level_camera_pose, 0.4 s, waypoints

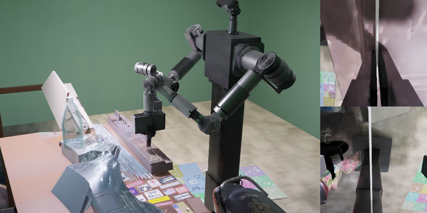R -38 780 1848, 1 100 0, -38 0 93, 80. L -55 792 1644, -1 100 2, -92 -1 -39, 2. Camera 857, 0 34 94, 100 0 0
R490695712501600500462500593080 L486698661499600502408499461002

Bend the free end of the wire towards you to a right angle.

R486679721500600499461501592079 L485694660499600502408500461000
